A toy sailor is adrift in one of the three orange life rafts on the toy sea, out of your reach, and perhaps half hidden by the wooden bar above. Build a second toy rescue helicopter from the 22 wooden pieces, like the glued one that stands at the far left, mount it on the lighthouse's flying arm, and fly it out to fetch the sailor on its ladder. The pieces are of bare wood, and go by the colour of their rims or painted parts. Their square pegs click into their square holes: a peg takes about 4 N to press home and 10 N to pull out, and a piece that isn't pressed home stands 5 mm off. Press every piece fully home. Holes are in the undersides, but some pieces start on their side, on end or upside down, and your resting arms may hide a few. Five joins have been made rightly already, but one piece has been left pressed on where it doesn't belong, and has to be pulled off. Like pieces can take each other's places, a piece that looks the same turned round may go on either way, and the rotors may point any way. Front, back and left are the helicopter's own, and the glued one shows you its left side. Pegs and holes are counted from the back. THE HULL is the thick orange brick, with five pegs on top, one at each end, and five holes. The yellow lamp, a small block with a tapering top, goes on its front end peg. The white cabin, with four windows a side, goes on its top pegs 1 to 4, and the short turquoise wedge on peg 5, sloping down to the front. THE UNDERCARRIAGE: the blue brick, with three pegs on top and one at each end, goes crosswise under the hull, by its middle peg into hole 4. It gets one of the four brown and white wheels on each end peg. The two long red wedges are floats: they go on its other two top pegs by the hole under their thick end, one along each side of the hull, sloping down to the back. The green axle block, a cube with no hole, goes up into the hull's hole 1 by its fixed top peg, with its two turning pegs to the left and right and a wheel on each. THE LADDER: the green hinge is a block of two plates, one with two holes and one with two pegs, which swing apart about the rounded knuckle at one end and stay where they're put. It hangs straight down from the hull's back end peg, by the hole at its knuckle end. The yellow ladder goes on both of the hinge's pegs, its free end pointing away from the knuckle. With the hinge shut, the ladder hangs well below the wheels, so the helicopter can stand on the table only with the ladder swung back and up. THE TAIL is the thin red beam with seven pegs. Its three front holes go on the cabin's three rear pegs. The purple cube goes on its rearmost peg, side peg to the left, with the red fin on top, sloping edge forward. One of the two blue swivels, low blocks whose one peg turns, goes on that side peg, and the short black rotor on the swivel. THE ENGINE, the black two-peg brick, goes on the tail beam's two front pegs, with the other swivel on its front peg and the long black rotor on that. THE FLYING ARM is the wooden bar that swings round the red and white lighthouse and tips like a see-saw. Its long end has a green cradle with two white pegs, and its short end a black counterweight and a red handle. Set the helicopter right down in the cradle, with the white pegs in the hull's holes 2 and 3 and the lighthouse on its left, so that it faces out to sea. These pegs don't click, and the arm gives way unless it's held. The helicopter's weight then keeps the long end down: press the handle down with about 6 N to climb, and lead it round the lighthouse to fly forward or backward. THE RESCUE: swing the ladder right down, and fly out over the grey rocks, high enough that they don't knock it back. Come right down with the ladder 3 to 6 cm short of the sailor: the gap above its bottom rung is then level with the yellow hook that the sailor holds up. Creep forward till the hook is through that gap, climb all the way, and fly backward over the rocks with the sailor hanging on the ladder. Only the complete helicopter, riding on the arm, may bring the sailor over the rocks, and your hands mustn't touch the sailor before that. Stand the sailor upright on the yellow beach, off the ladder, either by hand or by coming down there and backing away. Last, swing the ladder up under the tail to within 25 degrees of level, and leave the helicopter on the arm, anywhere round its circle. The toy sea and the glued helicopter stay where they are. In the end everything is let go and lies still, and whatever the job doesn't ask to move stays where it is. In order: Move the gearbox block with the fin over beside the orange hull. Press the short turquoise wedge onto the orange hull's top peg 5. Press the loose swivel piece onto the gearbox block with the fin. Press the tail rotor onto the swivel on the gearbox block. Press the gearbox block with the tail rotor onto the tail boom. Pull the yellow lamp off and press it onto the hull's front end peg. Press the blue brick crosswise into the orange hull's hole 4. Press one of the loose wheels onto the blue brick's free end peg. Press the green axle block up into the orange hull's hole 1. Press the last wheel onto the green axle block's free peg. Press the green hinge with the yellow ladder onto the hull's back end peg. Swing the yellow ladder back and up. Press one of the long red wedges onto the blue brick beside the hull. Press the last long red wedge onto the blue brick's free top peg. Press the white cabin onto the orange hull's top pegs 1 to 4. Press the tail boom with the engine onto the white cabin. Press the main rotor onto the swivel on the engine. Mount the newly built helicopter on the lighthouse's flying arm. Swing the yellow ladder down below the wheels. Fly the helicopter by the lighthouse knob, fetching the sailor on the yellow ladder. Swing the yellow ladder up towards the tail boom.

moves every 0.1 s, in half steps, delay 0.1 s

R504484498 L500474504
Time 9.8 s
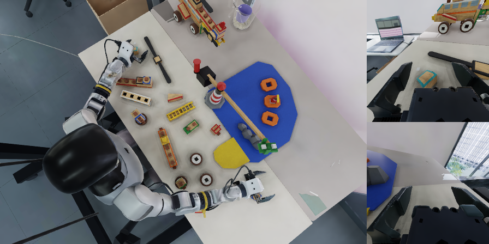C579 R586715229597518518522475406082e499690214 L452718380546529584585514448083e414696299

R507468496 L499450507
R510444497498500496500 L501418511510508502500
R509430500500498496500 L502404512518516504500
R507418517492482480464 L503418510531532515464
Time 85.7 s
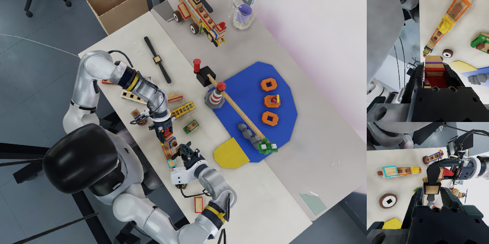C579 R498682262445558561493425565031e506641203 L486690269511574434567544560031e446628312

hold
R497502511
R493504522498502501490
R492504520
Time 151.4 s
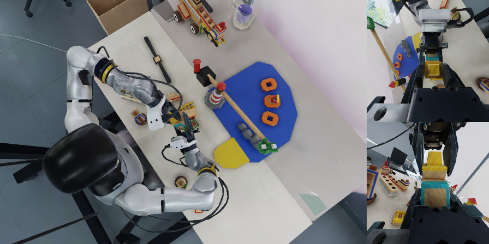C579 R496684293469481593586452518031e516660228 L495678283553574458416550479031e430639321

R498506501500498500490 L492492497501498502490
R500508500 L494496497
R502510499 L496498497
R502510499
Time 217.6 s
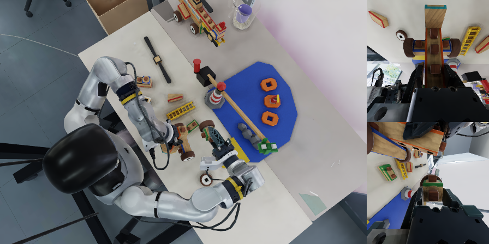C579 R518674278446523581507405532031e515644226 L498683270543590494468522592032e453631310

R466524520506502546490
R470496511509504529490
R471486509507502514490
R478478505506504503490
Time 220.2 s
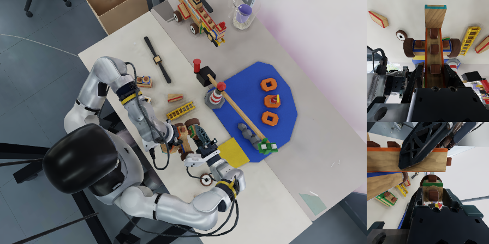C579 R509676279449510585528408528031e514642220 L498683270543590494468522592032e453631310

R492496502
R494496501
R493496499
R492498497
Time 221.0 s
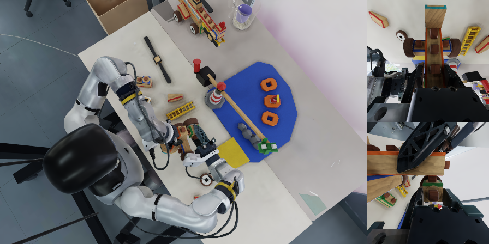C579 R508675279450511586528408528031e514642218 L498683270543590494468521592032e453631309

R488512502
R487512498
R491510491
R493508488
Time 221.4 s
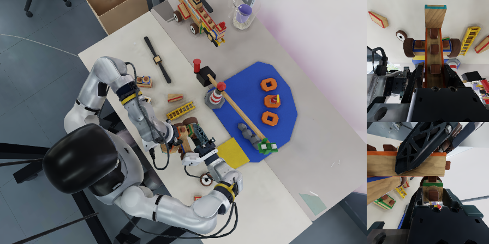C579 R507675280450508586529408526031e514643217 L498683270543590494468521592032e453631309

R496502488
R498496492
R500492496
R502490499 L500500504
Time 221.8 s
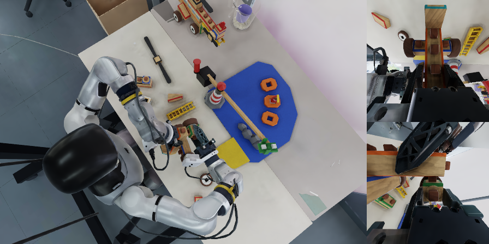C579 R507675279449510586527408527031e514643217 L498683269544590492469523592032e453631309

R499492503 L498502505
R497494506 L498502505
R490502507
R489506508
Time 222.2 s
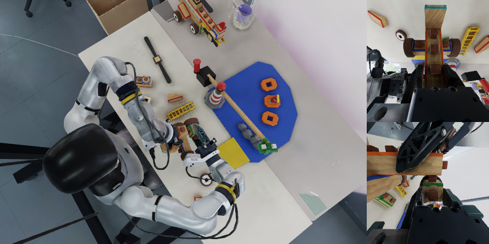C579 R508674279450510586528408528031e514642217 L498683271543590495468521592032e453631310

R488510499 L500500496
R490512489 L500500496
R482500491502494504490 L502500499
R473490496502490504490 L506500503499498498490
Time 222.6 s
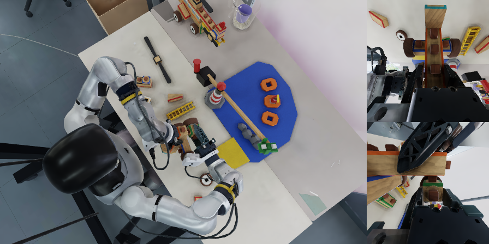C579 R508675279450510586528408527031e514643217 L498683270543590494468522592032e453631310

R466484500503488505490 L510500506
R458482497502486508490 L514500509499494498490
R460482496503484514490 L514498509498494496490
R461482498503480519490 L514498509500492496490
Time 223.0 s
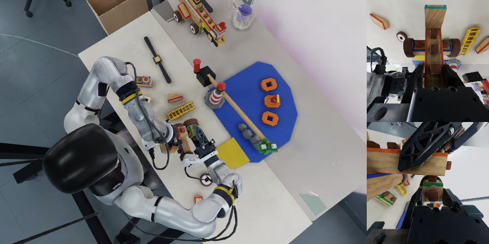C579 R508675279452512587525407526031e514642216 L498683270542590493469521593032e453631310

R461482498505482513490 L512498510500492496490
R464480496505484504490 L514498509500492496490
R463482495500488509490 L513498507500494496490
R464484496497490515490 L512498510501494497490
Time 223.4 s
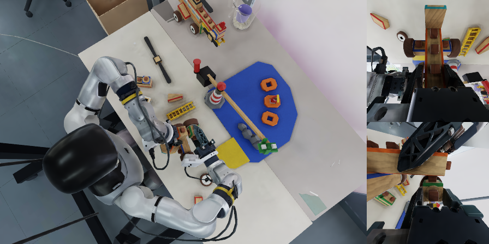C579 R508675279452512587523406526031e514642215 L498683270543590493469522592032e453631310

R462484497499488519490 L512498510501494497490
R461482498504482516490 L512498510500494496490
R470484500504484512490 L508498507499494498490
R481488499503488510490 L504496503499496498490
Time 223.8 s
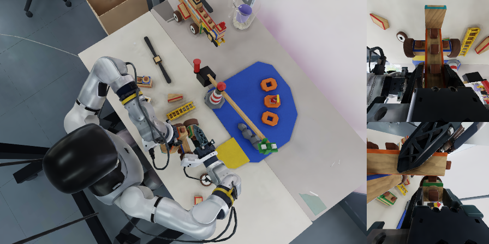C579 R508675279453511587526407526031e514642215 L498683270542590493469521593032e453631309

R488492499500492509490 L503498501
R496496502502494508490 L500498500
R494496501501494506490
R494496501500494504490
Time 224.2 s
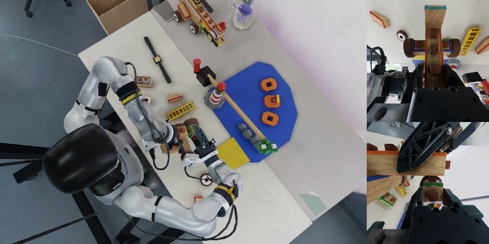C579 R507675279451510586528408527031e514642217 L498683270543590493468522592032e453631310

R492498497
R492498497
R492498497
R492498497
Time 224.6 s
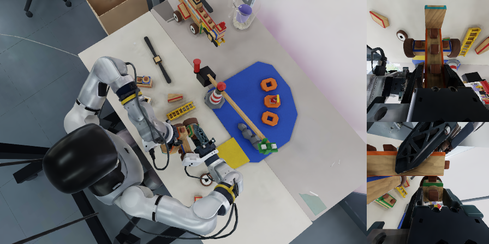C579 R507675279450510586528408527031e514643217 L498683270543590493468522592032e453631310

R493498499
R493498499
R493498499
R496500500
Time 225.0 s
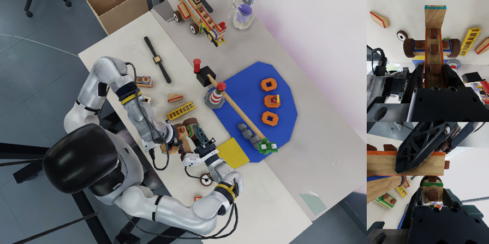C579 R507675279449510586528408527031e514643217 L498683270543590493468522592032e453631310

R496500500
hold
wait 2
R503502501
R508504503
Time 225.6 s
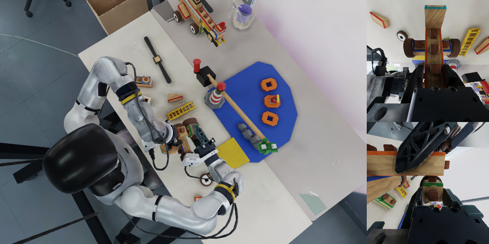C579 R507675279449510586528408527031e514643218 L498683270543590493468522592032e453631310

R513504502
R519506501
R529510503502508495490
R529510503501508493490
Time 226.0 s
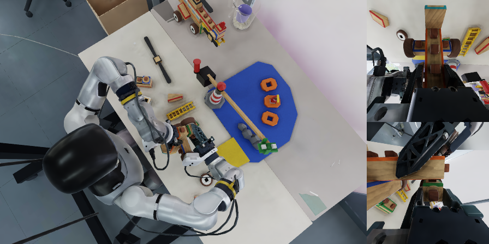C579 R506675279444507583531409529031e515644220 L498683270543590494467522592032e453631310

R528510501500510491490
R528508501500512491490
R528510501500512491490
R528510501500512491490
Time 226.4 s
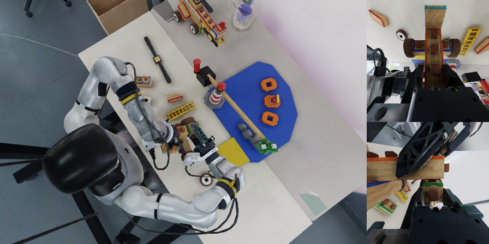C579 R506675280443507582531409529031e515645221 L498683270544590494467522592032e453631310

R528510501500512491490
R525508500500512491490
R525508500500512491490
R525508500501512493490
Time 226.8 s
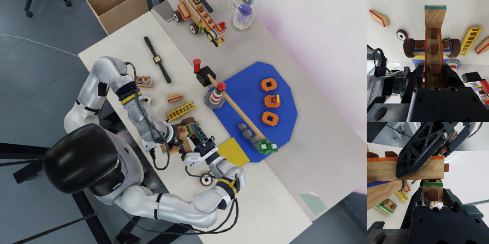C579 R506675279444507582531409529031e515645221 L498683270544590493467523592032e453631310

R523508501501510493490
R525508500501510493490
R525510500501510493490
R523510501501512493490
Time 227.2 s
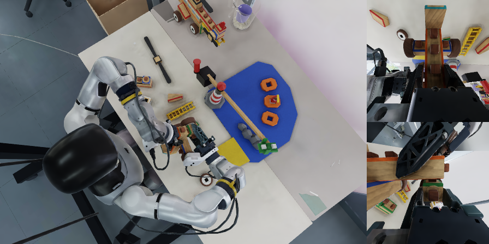C579 R506675279443507582531409529031e515645221 L498683270544590493467523592032e453631310

R523508501500512491490
R523508501500512491490
R525508500501512493490
R523508501501510493490
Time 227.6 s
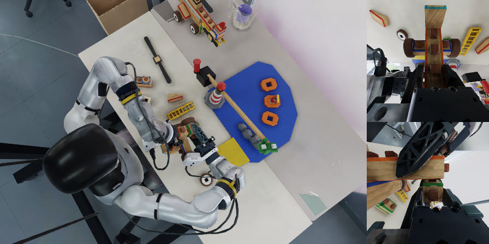C579 R506675279444507582531409529031e515645220 L498683270544590493467523592032e453631310

R523508501501510493490
R534510500499514485490
R544512502498518479490
R541512501498518479490
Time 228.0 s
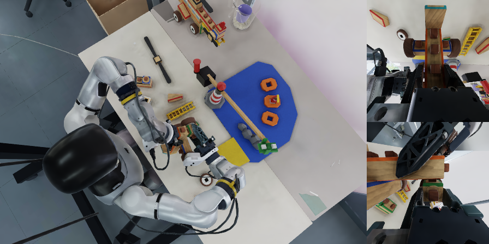C579 R507675280446509584529408528031e515645220 L498683270544590494467523592032e453631310

R518506500499510489490
R505498502501504497490 L497500495
R505500502 L498500496
R505498502 L498500496
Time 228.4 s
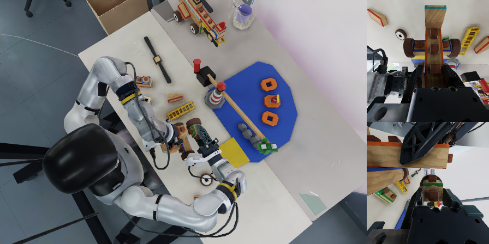C579 R510676279450513586525407528031e515644219 L498683271544590495467522592032e452631310

R505498504
R504498503
R504498503501504497490
R503500501502504495490
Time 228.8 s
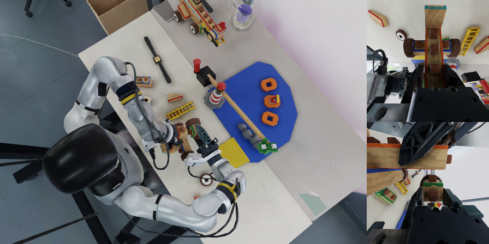C579 R510676279450513586525407528031e515643218 L498683270544590494467522592032e452631310

R503498501502504495490
R503502496
R505504493
R504510498
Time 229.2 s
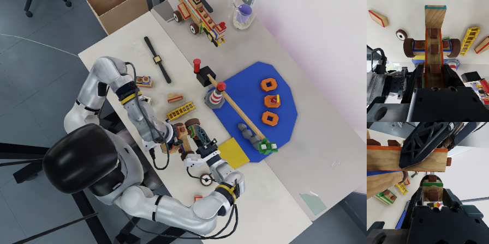C579 R509676278451512586525407527031e514643217 L498683270544590494467522592032e452631310

R502512508
R505504513
R507496514
R513488511
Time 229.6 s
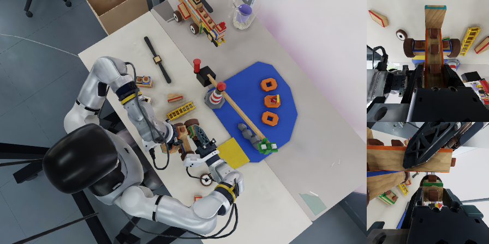C579 R509677279450513586524407528031e514643217 L498683270544590494467522592032e452631310

R513484507
R512488501
R510494497
R508502494
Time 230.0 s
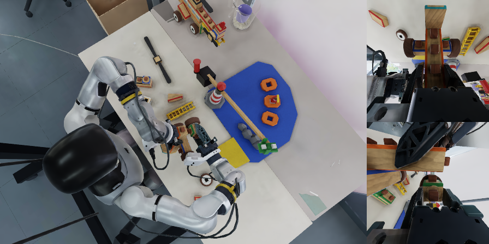C579 R509675279450513586524407528031e514642218 L498683270544590494467522592032e452631310

R507506492
R503512492
R503516496
R501514502
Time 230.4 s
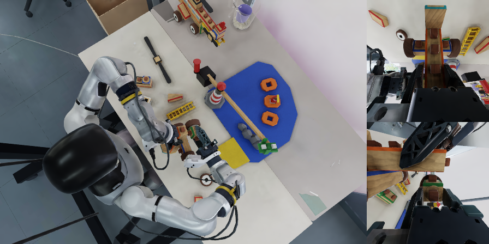C579 R509675278451513586525407528031e514643217 L498683270544590494467522592032e452631310

R503512505
R506498511
R512486514
R513486511
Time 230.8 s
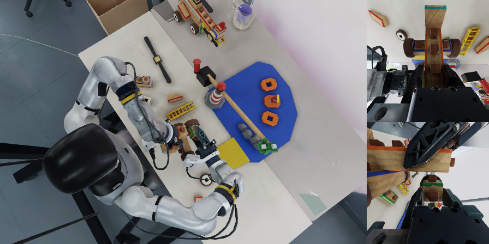C579 R509676279450513586524407528031e514643217 L498683270544590494467522592032e452631310

R513492507
R508500503
R508500503
R506500503
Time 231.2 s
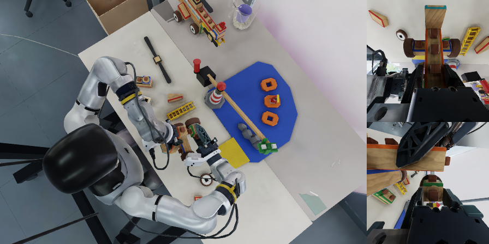C579 R509675279450513586524407528031e514643218 L498683270544590494467522592032e452631310

R506500503
R506500503
R505498502
hold
hold
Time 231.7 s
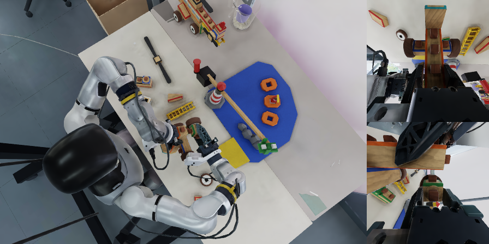C579 R510675280452513587524407527031e514642218 L498683270544590494467522592032e452631310

hold
hold
R502506499
R506510499
R504510498
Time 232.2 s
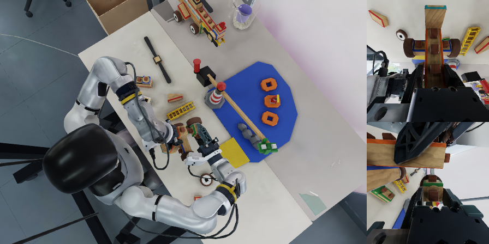C579 R511675280452513587524407527031e514643218 L498683270544590494467522592032e452631310

R506508499
R509506500
R509506500
R504504500
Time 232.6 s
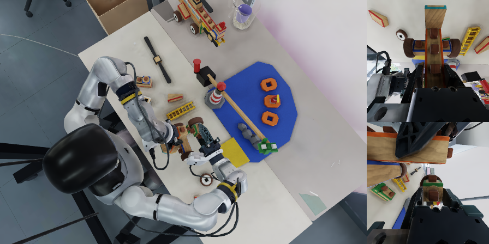C579 R512676280452513587524407527031e515644219 L498683270544590494467522592032e452631310

hold
R499504498
R498502496
R498504496
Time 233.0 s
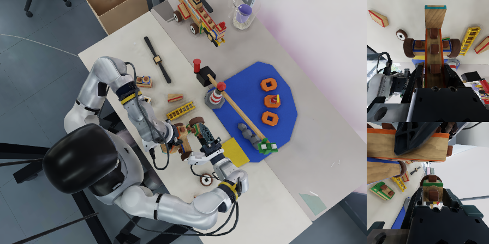C579 R513676280452513587523407527031e515645220 L498683270544590494467522592032e452631310

hold
hold
hold
hold
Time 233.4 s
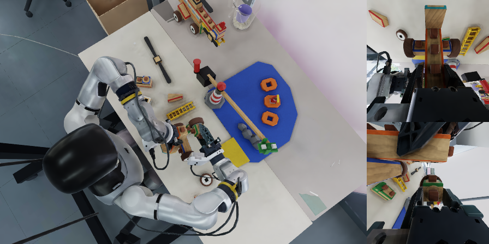C579 R512677280451513586524407527031e515645220 L498683270544590494467522592032e452631310

R493498499500498504490
R487496500501496506490
R483494502502494508490
R481492503502494508490
R483494502502494508490
R485494501503496505490
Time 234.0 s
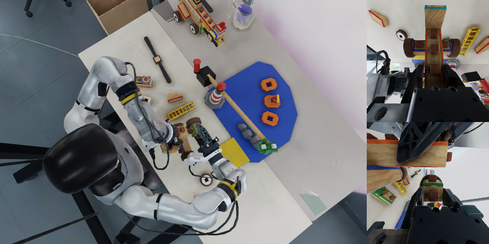C579 R510676280448511585527408528031e515645220 L498683270544590494467522592032e452631310

R488494499
R493496499
R496498502
R499498503
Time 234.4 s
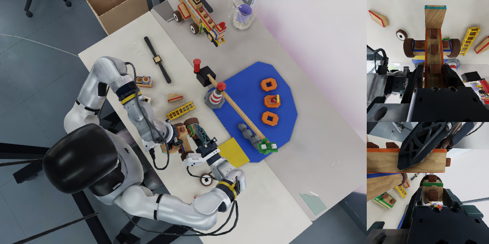C579 R508675279447509585528408527031e515645219 L498683270544590494467522592032e452631310

R499496503
hold
hold
hold
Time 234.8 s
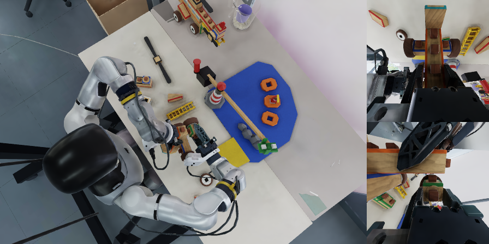C579 R508675280447509584527408527031e515644219 L498683270544590494467522592032e452631310

hold
R498498501499500498490
R498498501496500497490
R498498501
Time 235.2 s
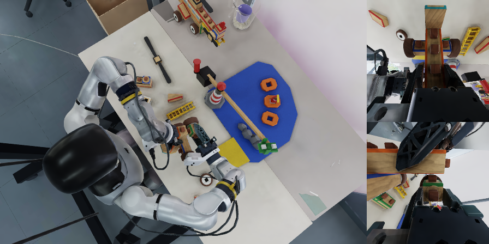C579 R508675280447510584527408528031e515644219 L498683270544590494467522592032e452631310

R498500501
R497500499
hold
R497498499
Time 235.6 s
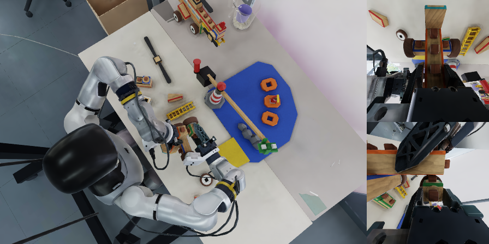C579 R508675280447511584527408528031e515643219 L498683270544590494467522592032e452631310

R496498500
R495498498
R494500497
R494504492
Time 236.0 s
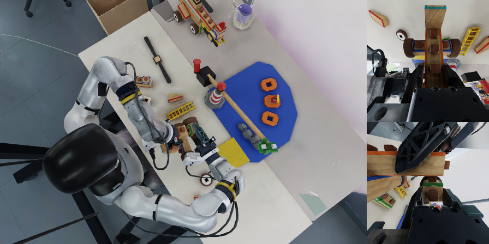C579 R507675280448511585526408528031e514643218 L498683270544590494467522592032e453631310

R493508488
R496498493
R500486500
R497484508
